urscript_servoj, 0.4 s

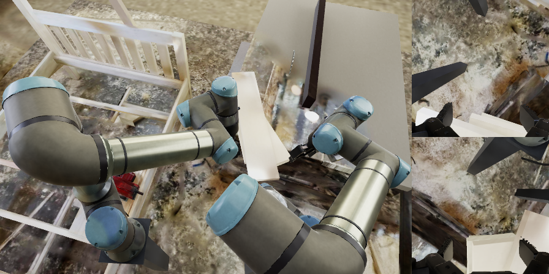R joints 47 -116 134 -99 -81 -67, 297 -341 151, -1 22 -97, -41 89 21, 87. L joints 31 -85 113 -122 -101 11, 326 -78 145, -13 -14 -98, 92 34 -17, 88. Camera -153 -3 987, 53 2 -85, 4 -100 0
servoj([0.8249, -2.0305, 2.3430, -1.7356, -1.4154, -1.1702]) # right
rq_move(2) # right
servoj([0.5433, -1.4780, 1.9761, -2.1297, -1.7652, 0.1853]) # left
rq_move(0) # left

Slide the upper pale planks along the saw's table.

servoj([0.8358, -2.0024, 2.4087, -1.8311, -1.4144, -1.1595]) # right
rq_move(211) # right
